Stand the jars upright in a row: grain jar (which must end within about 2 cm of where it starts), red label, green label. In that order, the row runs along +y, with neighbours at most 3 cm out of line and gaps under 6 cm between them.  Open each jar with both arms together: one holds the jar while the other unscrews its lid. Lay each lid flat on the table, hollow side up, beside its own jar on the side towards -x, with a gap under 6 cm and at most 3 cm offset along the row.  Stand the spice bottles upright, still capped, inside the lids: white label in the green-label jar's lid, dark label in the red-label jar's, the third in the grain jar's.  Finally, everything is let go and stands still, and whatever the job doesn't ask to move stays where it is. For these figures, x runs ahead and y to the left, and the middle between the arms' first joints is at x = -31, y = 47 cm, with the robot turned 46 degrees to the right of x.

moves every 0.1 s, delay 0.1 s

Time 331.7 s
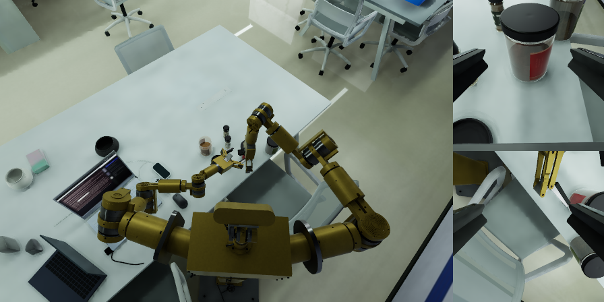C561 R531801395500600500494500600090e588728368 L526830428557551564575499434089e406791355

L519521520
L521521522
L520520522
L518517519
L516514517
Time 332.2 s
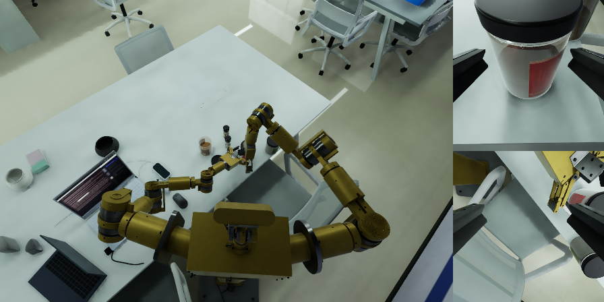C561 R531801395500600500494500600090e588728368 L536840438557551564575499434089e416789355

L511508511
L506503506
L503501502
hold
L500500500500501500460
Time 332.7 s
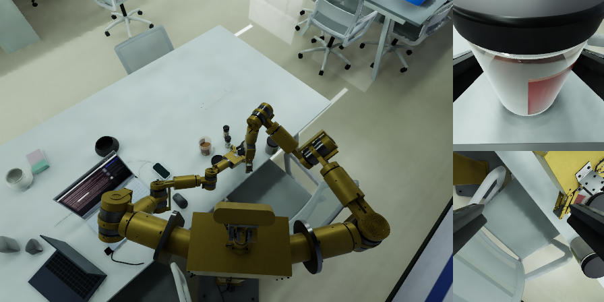C561 R531801395500600500494500600090e588728368 L540844442557551564575499434089e422788355

L499500500500501500460
L500499500500500500460
L499500500501500500460
L500500500501500500460
hold
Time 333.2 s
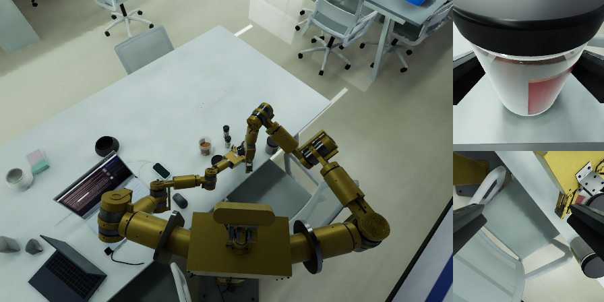C561 R531801395500600500494500600090e588728368 L540843442558551564574500433082e422788355

hold
hold
L498496499
L497491497
L495487486
L492483476500502500490
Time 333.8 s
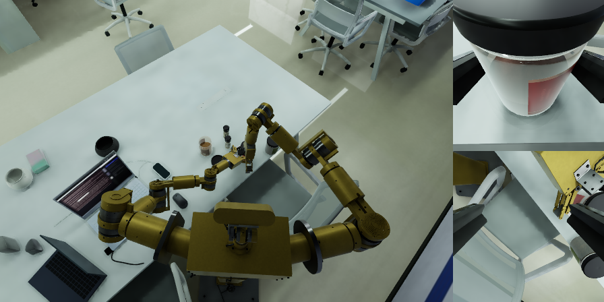C561 R531801395500600500494500600090e588728368 L539841440558551564574500433082e420789355

R500506500 L489489460499504500490
R500511500 L486495450499504500490
R501522500 L486500445500505500490
R501532500 L486501444500505500490
R501533499 L486503447499505500490
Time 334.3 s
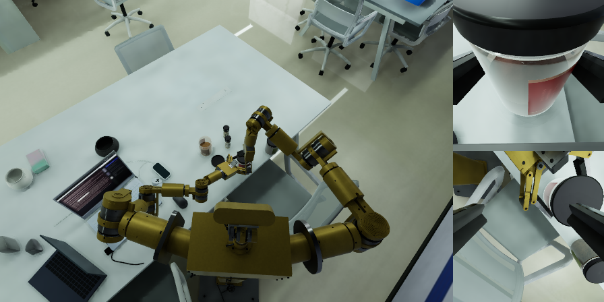C561 R530807395500600501494499600090e588732368 L533835417562550560569500428082e407794351

R501529499 L488503450499505500490
R501520499 L491503464
R502512499 L494503477499502500490
R501505500 L498501490
L499501498
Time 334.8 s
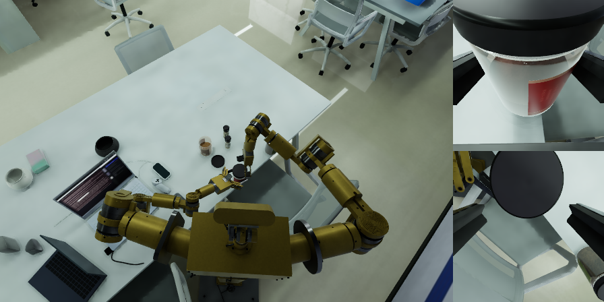C561 R530817395500600500494500600090e589739367 L527837397566551555565499424082e398799343

hold
hold
R500504500
R500508499
R500512498
R500514498
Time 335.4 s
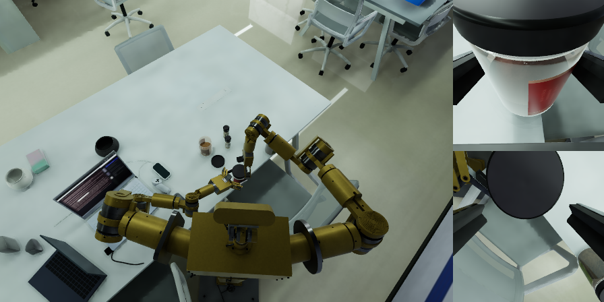C561 R530820395500600500494500600090e589740367 L527837397566551555565499424082e397799343

R494512498
R489509498
R484504496
R482501496
R485500497
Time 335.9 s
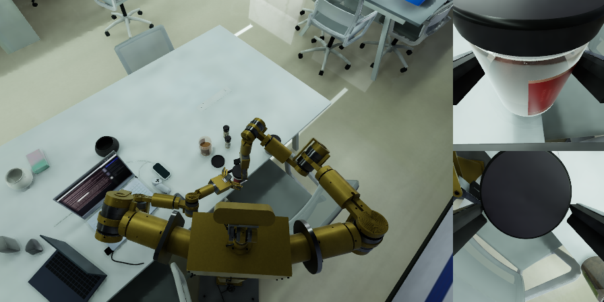C561 R526825394501600500494500600090e586741365 L527837397566551555565499424082e397799343

R489499497
R495499498
R498499499
R500499501500500500460
R500499500500500500460
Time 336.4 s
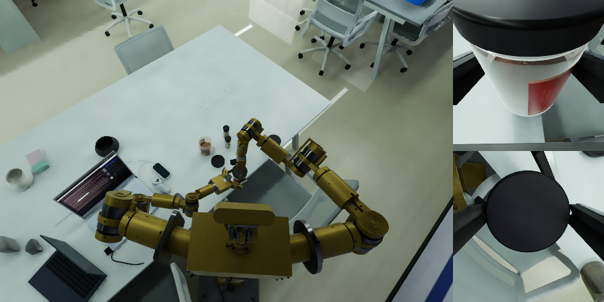C561 R522825394501600500494500600086e581739363 L527837397566551555564499424082e397799343

R500499500500500500460
R500500500500500500460
R500500500500500500460
hold
R500499500500494500490
R500499500500489500490
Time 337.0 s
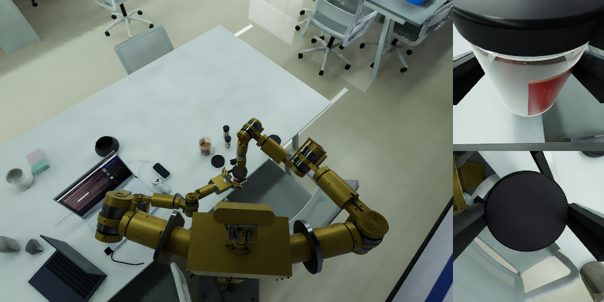C561 R522825394500600500493500600083e581738363 L527837397566551555565499424082e397799343

R500498500500477500490
R500497500500467500490
R500497501500463500490
R500497501500462500490
R500496501500462500490
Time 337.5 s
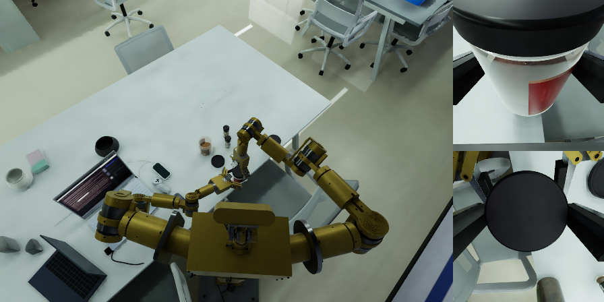C561 R522824394501600500441501580083e581737363 L527836397566551555565499424082e397799343

R500497501501462500490
R499497501501462500490
R500498500500462500490
R500495500500472500490
R500493501500482500490
